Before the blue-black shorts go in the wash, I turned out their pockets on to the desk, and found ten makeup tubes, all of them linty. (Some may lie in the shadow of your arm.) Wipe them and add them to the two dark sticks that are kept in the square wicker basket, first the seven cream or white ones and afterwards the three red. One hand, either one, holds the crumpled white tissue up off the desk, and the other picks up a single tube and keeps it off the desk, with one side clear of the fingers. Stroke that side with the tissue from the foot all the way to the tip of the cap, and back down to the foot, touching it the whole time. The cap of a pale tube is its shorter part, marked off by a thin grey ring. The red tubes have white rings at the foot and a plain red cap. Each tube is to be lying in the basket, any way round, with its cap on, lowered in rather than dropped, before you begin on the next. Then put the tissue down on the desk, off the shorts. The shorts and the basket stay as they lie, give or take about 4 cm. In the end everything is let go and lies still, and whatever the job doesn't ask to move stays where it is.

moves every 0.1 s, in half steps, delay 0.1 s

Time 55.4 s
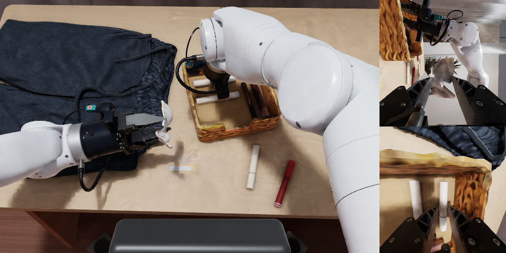C562 R515713394495595531484469594019e545609315 L490677343598488512488401498039e404627291

hold
hold
hold
hold
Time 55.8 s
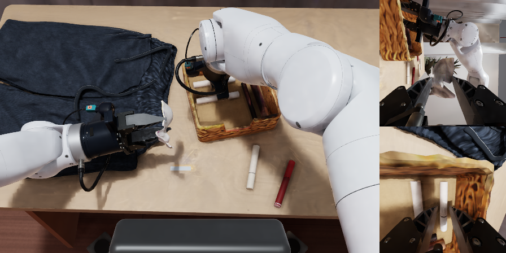C562 R515713393495595530483469594022e545608315 L490677343598488512488401498039e404627291

R502476494
R503452485
R506428480498488499506
R506418476497476498506
R515428459494470494500
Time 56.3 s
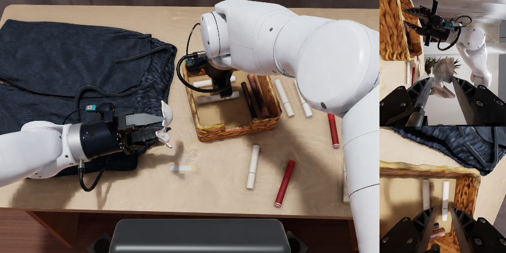C562 R515704389494596529477471593025e549598315 L490677343598488512488401498039e404627291

R522442445493466493500
R525464435493466493500
R528476435494470494500
R520488451495480497500
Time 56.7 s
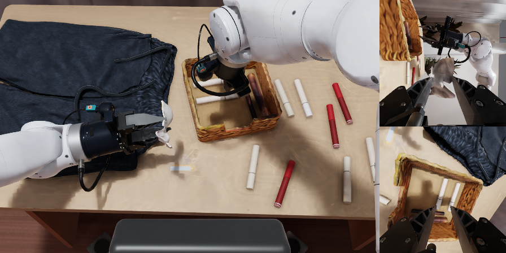C562 R519695377492597522454477586027e555583313 L490677343598488512488401498039e404627291

R521494454495478497500
R524500442494472494500
R520500451494480494500
R518500450495478497500e524482489
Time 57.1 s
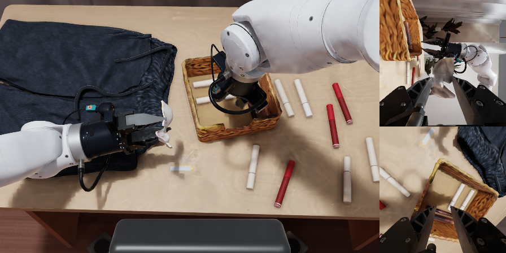C562 R524694367492598517439482577027e559576310 L490677343598488512488401498039e404627291

R522502440493472496500e528480487
R517502449495480497500
R517502452495478497500
R523506439493472496500
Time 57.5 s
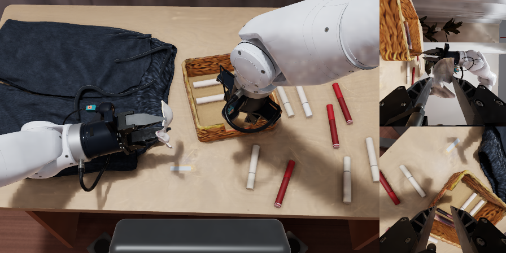C562 R527695358493599513427486567027e562573308 L490677343598488512488401498039e404627291

R520504451496480495500
R518508454494476494500
R517514452493470493500
R512512463493480496500
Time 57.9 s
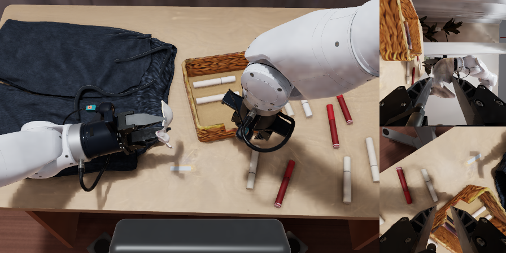C562 R532696346495600508414492550027e564569307 L490677343598488512488401498039e404627291

R509514472495480497500
R508518477496476495500
R506518476493478496500
R503518481493480496500
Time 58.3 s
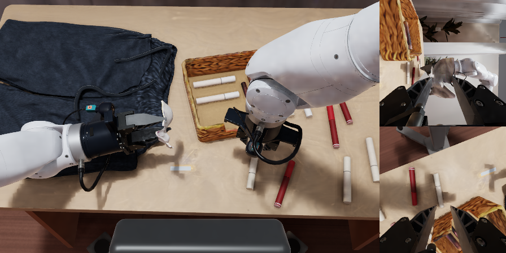C562 R534699341497600504407496536027e563569307 L490677343598488512488401498039e404627291

R503518488496484495500
R503516492498486496500e498514506
R503514492497488498500e501512506
R499514494
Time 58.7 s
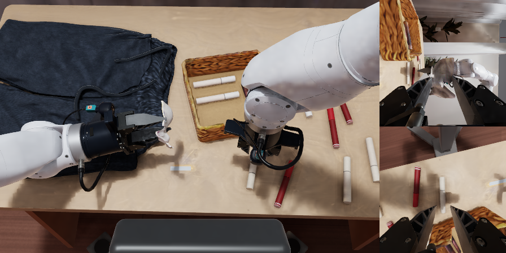C562 R535702338500600501403500525027e561571308 L490677343598488512488401498039e404627291

R499516497
R501516498
R501510498
R500504500
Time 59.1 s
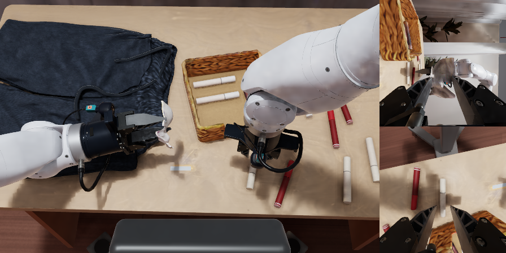C562 R535705338500600500403500523027e561573309 L490677343598488512488401498039e404627291

hold
hold
R501526498
R502550494
R502554489
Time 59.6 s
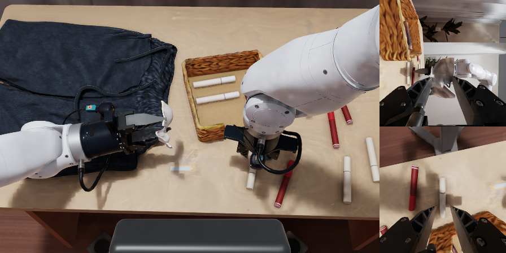C562 R535706338500600500403499523027e561575310 L490677343598488512488401498039e404627291

R502544494
R501524498500500500473
R501510498500500500473
R500502500500500500487
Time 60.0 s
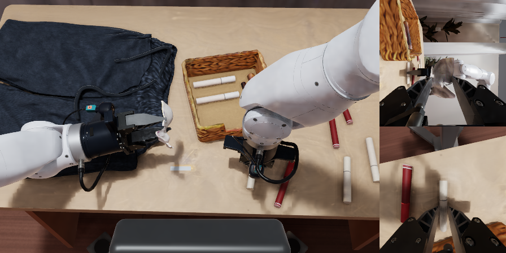C562 R535715337500600500403500523014e560581312 L490677343598488512488401498039e404627291

R500502500500500500487
R500502500500500500487
R500482500498504506490
R498464499498510513490
R498452503499518521490
R495452504494522527490
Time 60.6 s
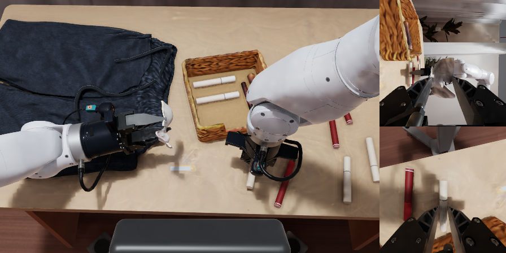C562 R535712336495600499404496526014e563579311 L490677343598488512488401498039e404627291

R491452506493524529490
R488454507493524529490
R484454506490524529490
R481456507490524529490
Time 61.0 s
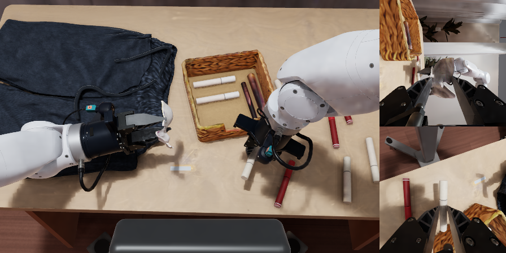C562 R532702337473596496413477544014e575575306 L490677343598488512488401498039e404627291

R480456513490522529490e552508479
R478456512488522530490e548512481 Le498510492
R477458514486522529490 Le498510492
R477462509485520526490
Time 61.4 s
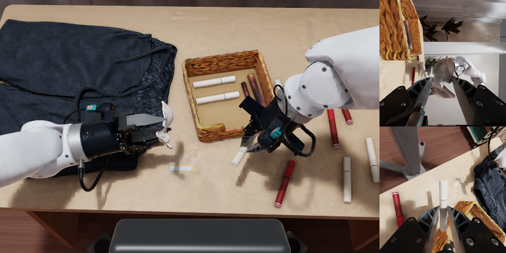C562 R528693338454589494426466558014e584575302 L490677343599488512488401498039e404628290

R476464511484520528490
R476464511484518528490
R477466509482518527490
R475464510481516528490
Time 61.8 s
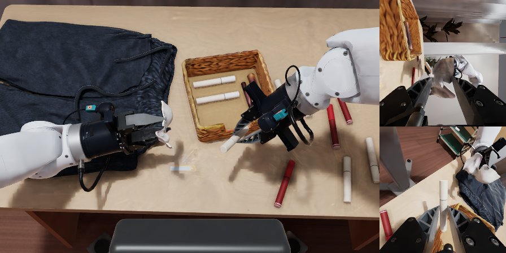C562 R521684340434575491445460573014e589579300 L490677343598488512488401498039e403628290

R475466510480516527490
R475468510478516526490
R473468509478512526490e521538497 L511500502
R473468509480512527490e524544496 L524500504
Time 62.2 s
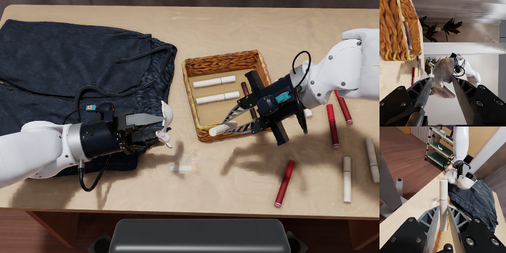C562 R515677341420558489462463585014e591583300 L490677343598488512488401498039e404628290

R475470510479514529490 L529498503
R478474507475510527490 L531496501
R480478506476508525490 L523498501
R480482506476508525490e514556497 L519496500
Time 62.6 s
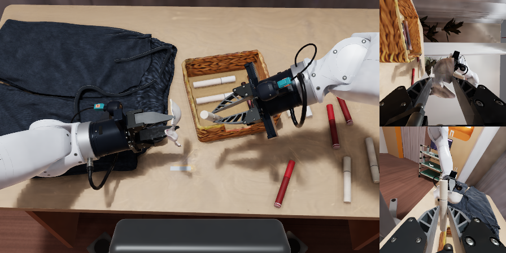C562 R510670343410541488475471592014e593590301 L494677344599488513488401498038e405629291

R482482502475506527490e515564495 L516498501
R488484507475508527490 L514498500
R495496504486506515490 L510498499
R494498501488502511490 L513498502
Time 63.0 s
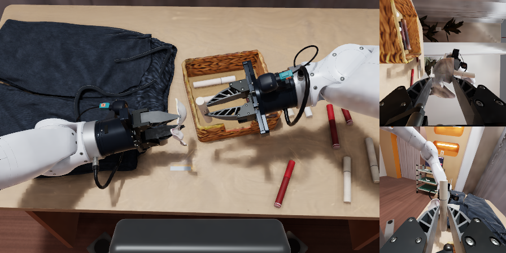C562 R506665344403521487484483597014e595601301 L497677345599488512488401498038e406629292

R493492503486502515490 L518498502
R492496502486502515490e503542495 L519498500
R493498500488502511490e504538493 L514498500
R496494502486502515490 L514498500
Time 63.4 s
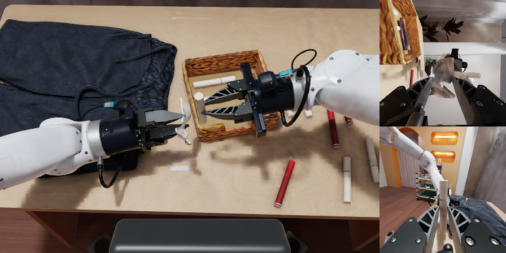C562 R505664344401510487486492599014e594607301 L499677345599488513488401498038e407630293

R495490504482500517490 L514498500
R493496503488500511490 L510498499
R496502499 L506496499
R497500498 L506496499
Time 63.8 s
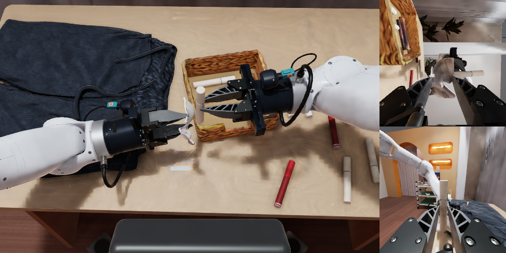C562 R504663345401500487487499599014e593613300 L501678345599488513488401498038e407630293

R497500498 L506496499
R497500498 L506496499
R497500498 L506496499
R497500498 L506496499
R497498498 L506496499
R497498498 L506496499
R497500498 L504486498
R497500498 L503476499
L498456499
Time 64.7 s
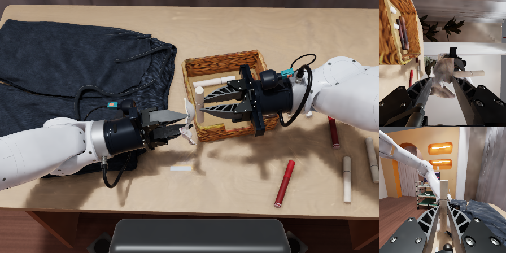C562 R504663345401500488488500599014e593613300 L501677345599488513489401499038e407630293

L497442501
L496428502
L499420502
L500418500
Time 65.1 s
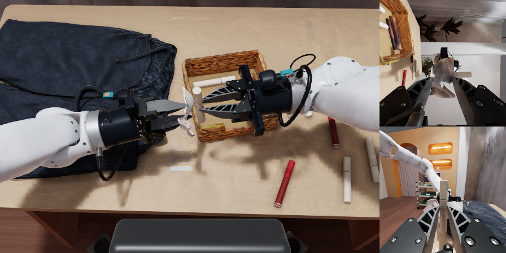C562 R504663345401500487487500599014e593613300 L501668345599489513489401499038e402624291

L501418498
R501504498 L503420499501502498490
R501504496 L504424501502502504490
R501504496 L504440501501502513490
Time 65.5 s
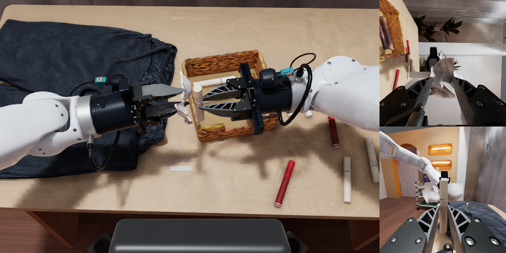C562 R504662345401499488488499599014e593613301 L500655345599493513493400500038e396616287

R501506496 L504454501500502519490
R501506496 L503478499500500519490e485480483
R501506496 L500496500501500517490e490490486
R502504497 L496526499499500509490
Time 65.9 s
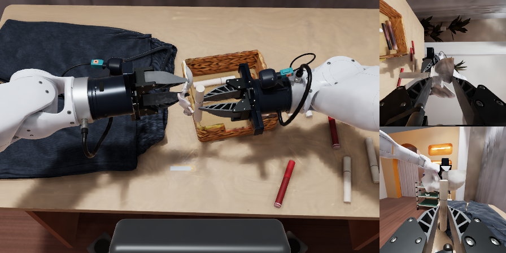C562 R504662345401499488488499599014e593613301 L500650345599507512507400501038e393611284

L494546501
L497572501
L499584497
L499562494
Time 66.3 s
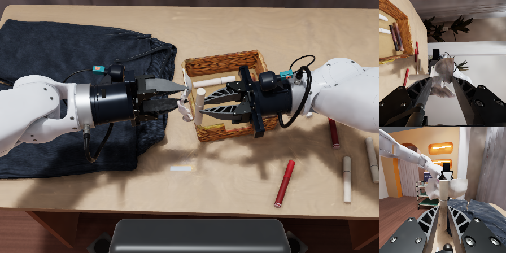C562 R504663344401500487487500599014e593613300 L500657346599507513507400500038e394614285

R499496502 L499558494
R498496503 L499558497
R499496502 L499558497
R499496502 L502548494499500497490
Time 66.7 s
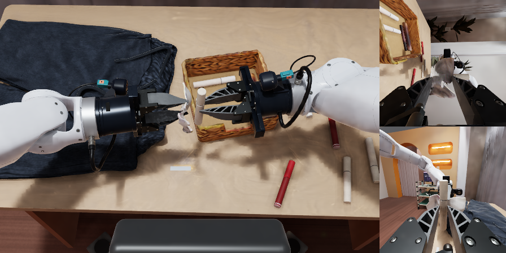C562 R504663344401500487487500599014e593613300 L500666346599508513508400500038e397617287

L502536497502500494490
L503534495499502494490
L502526497
L501526496499500497490
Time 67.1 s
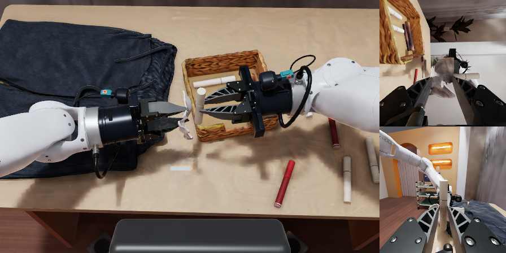C562 R504663345401500487487500599014e593613300 L500673346599504513504400500038e400622289

L501516496
L503516495500502493490
L504516498501502484490
L507520497500500486490
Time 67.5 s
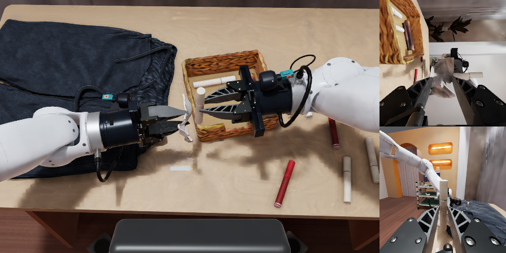C562 R504663345401500487487500599014e593613300 L500676345599498512498400499038e403626290

L507516497502500487490
L506508499503500485490
L503506499500500493490
L503504499
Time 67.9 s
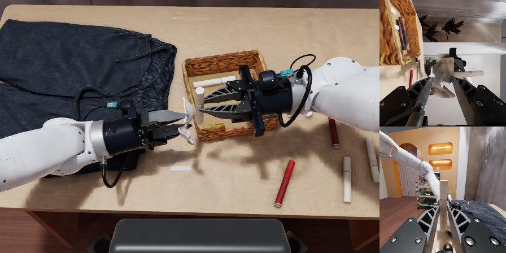C562 R504663345401500487487500599014e593613300 L501678345598487513488401498039e407631292

hold
L503502499
L500500500
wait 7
R518504512500500488490 L478494497501500503490
R540506523504500476490 L454488494498500506490
R544506536504500472490 L450466496499498509490
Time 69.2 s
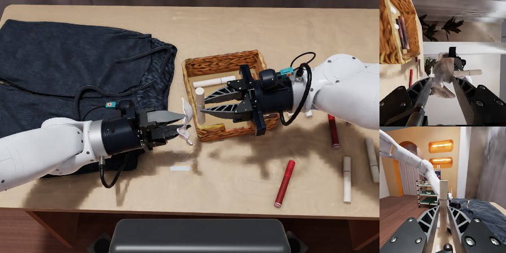C562 R505663345401505486486501599014e593611301 L498677345599489512489401498039e406630291

R536508543504502472490 L460446495499498509490
R526510534505500474490 L469440496499500504490
R521514540504500472490 L475440498500500507490
R520520549506500466490 L481434500501498510490
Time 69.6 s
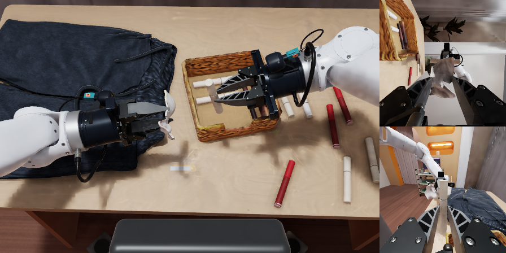C562 R512666352404524486485501599014e593605302 L491667343599495512495400500039e397621286

R513510535504500479490 L489450502
R510512535504498479490 L490460501499500504490
R516526544503498466490 L489460498496500509490
R512530548506500461490 L487452501501498510490
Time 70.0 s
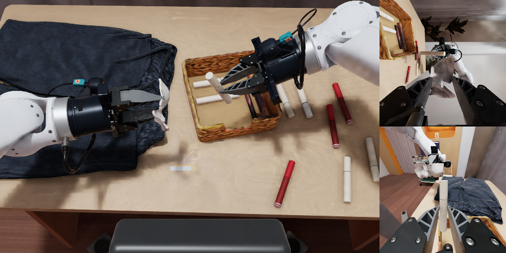C562 R514670359411543485484502599014e587602305 L489658343599501512501400501039e392614281

R509536544507498464490 L490456501502500508490
R510544535505498463490e459498519 L493464500500500507490
R509550530505498463490 L492470502500498507490
R506550520504498464490 L494482501
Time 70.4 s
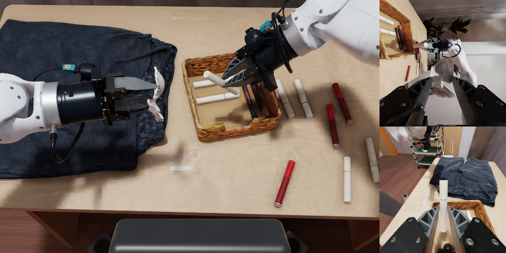C562 R516678367426566486483502599014e579599310 L488650343599508512508400501039e389609277

R506556516504500462490 L497492501
R507554512505498463490
R508554510505498463490
R506556506505498463490
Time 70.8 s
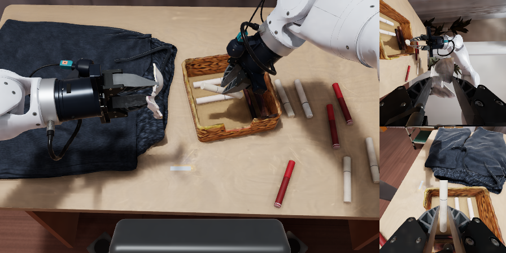C562 R517690370447584487483504598014e570599313 L488649343599509512509400501039e389608276

R504554505505498463490
R505552503505498463490
R504550501505496463490
R504546498504496462490
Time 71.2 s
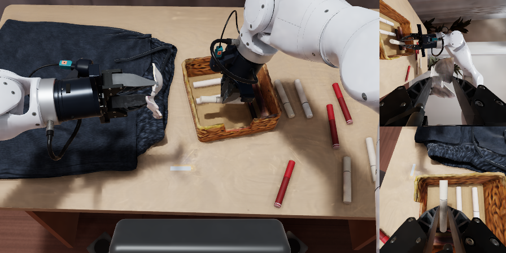C562 R518700370471595490483505598014e560599315 L487649343599509513509400501039e388608276

R503538499504498464490
R500522500504498479490
R503520499502498482490
R511522502503500478490
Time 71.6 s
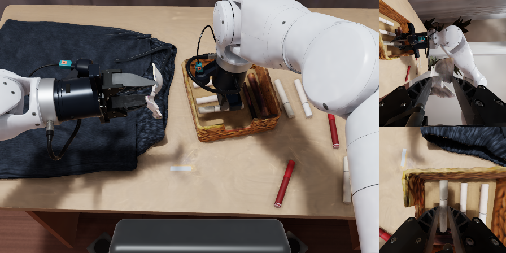C562 R518707370492599492482506598014e550601316 L487649343599509513509400501039e388608276

R503518499502500482490
R503514499500500493490
R505514503
R508516503
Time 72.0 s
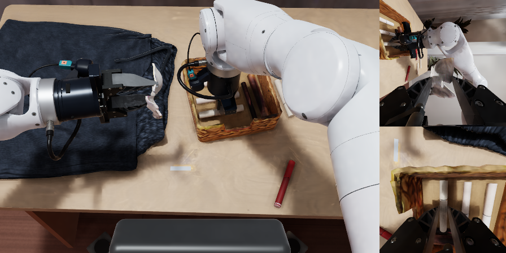C562 R518710370500600493482507598014e545604315 L487649343599509513509400501039e388608276

R506516502
R506516502
R506512502 Le503490507
R506506502 Le503490507
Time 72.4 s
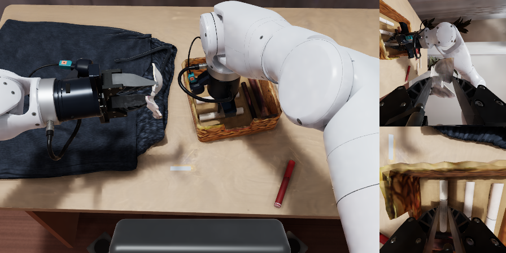C562 R518713369500600492482508598014e544607315 L487649343599509513509400501039e388608276

R507500504
R507500504
R507500504
R507500504
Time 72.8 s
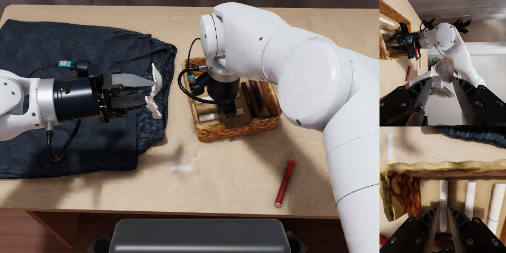C562 R518713369500600492482508598014e544607315 L487649343599509513509400501039e389607276

R505500503
R503500502
hold
hold
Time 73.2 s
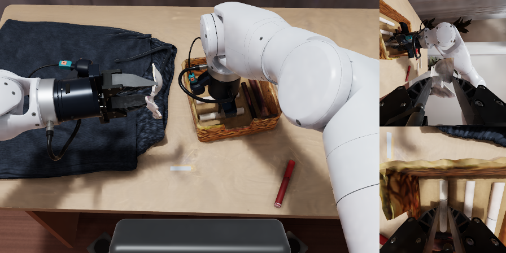C562 R519713370501600493482507598014e544607315 L487649343599509513509400501039e389607276

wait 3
R501500498500500500514
R500500500500500500508
hold
hold
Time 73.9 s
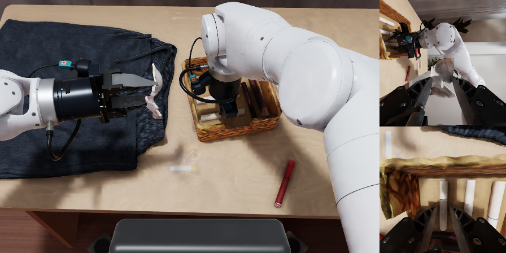C562 R519713370501600493483507598022e545607315 L487649343599509513509400501039e389607276

hold
hold
hold
R500474500
